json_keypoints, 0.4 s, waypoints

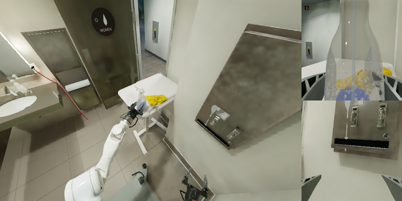R 527 -64 -30, 87 45 20, 44 -89 11, 85. L 488 563 99, 91 41 11, 41 -91 0, 56. Camera 204 11 780, 40 57 -72, 82 -57 1
{"right": {"points": [422.0, -117.6, -53.3, 503.7, -16.9, -35.5, 549.3, -110.4, -23.6]}, "left": {"points": [379.5, 513.4, 86.5, 503.9, 527.9, 99.1, 472.6, 597.2, 99.4]}}

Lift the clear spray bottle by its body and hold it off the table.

{"right": {"points": [422.3, -116.1, -51.6, 504.0, -15.3, -33.7, 549.7, -108.9, -21.8]}, "left": {"points": [380.0, 514.2, 94.2, 495.9, 547.3, 106.9, 481.6, 579.1, 107.1]}}
